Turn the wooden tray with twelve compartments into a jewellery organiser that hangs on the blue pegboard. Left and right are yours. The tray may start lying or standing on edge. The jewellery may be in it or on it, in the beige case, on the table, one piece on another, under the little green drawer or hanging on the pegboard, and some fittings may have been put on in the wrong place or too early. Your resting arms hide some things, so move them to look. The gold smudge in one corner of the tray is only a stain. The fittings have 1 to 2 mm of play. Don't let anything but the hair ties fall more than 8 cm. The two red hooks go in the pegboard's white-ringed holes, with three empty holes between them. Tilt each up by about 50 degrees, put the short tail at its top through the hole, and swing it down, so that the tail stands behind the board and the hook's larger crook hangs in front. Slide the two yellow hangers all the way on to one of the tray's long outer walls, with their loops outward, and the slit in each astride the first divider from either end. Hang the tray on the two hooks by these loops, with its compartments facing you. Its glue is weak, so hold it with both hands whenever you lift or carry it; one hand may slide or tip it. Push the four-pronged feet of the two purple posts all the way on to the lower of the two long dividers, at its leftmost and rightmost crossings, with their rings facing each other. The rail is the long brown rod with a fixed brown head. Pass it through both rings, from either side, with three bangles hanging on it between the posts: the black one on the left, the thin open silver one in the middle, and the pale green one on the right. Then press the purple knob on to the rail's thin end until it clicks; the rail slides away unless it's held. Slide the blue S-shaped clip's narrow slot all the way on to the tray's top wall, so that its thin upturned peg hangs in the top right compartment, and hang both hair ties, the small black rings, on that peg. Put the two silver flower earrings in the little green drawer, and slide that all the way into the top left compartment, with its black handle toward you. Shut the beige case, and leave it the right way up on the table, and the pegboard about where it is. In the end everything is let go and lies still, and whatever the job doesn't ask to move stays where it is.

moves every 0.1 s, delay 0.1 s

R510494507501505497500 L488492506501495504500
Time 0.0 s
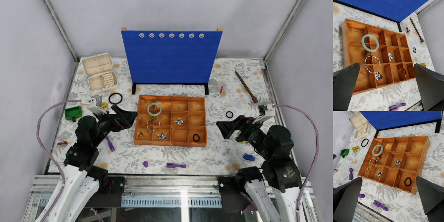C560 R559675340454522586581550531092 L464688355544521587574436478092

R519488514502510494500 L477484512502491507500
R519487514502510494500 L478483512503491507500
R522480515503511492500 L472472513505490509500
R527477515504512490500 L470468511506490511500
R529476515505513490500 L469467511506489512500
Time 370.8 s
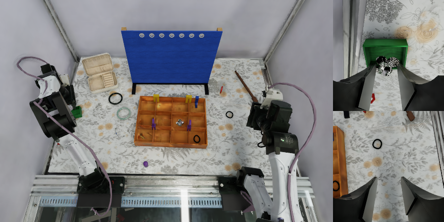C560 R594691353511560580599500486041 L382733387491597524596502527037

L499503498
L499503498
L499503497
L499503498
L499503498
L499502498
L499502498
L499502498
L499503498
L499502498
L499502498
L500502498
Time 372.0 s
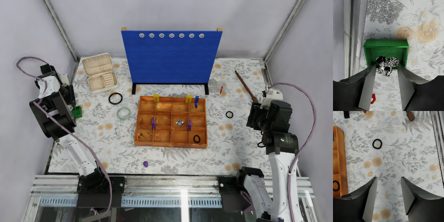C560 R594691353511560580599500486041 L381733387491597524596502527037

L501503498
L501502498
L500502499
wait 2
L500508499
L501514499
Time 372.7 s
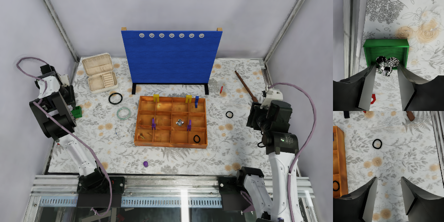C560 R594691353511560580599500486041 L381733387492597524596502526037

L501516499
L501516500
L499513502
L499510502
L500510502
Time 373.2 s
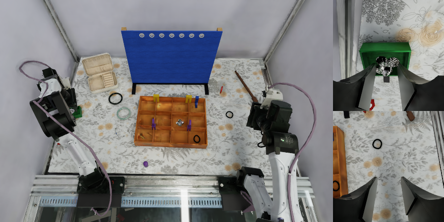C560 R594691353511560580599500486041 L382739386492597523597501526037

L500510501
L500511501
L500509501
L500506501
L500503501
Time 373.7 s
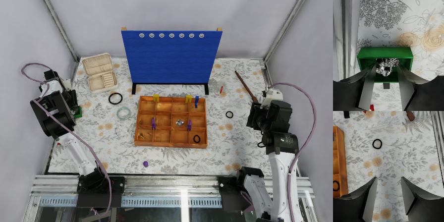C560 R594691353511560580599500486041 L382742387492597524597501526037

hold
hold
hold
hold
hold
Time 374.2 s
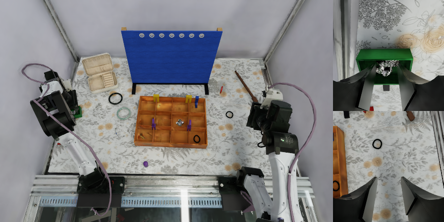C560 R594691353511560580599500486041 L382742387493597524597501526037

hold
hold
hold
L500500500500501500514
L500500500500501500508
L500500500500501500505
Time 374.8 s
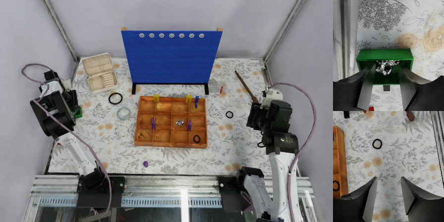C560 R594691353511560580599500486041 L382742387493597525597500525048

hold
hold
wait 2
L500490500
L500480500
L501460499
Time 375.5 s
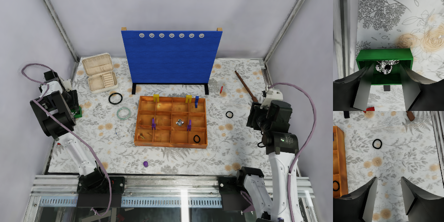C560 R594691353511560580599500486041 L382742386494597524597500524046

L501439500
L510424495501499500500
L521416486
L522434483
L532442473500497499500
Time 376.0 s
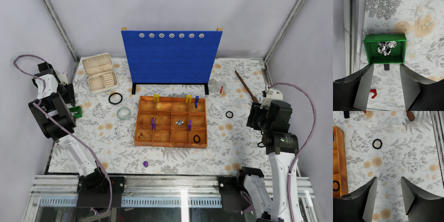C560 R594691353511560580599500486041 L383724385494597524597500525046

L542451468499496498500
L549460462498496498500
L549466459498496498500
L544473460498495499500
L530482470497495499500
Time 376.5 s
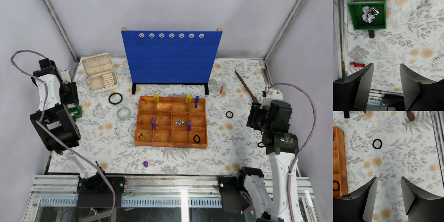C560 R594691353511560580599500486041 L397711374496597525597498526046

L530488472497494499500
L532490471497494500500
L539491466496493500500
L530488473498494501500
L530488476498493501500
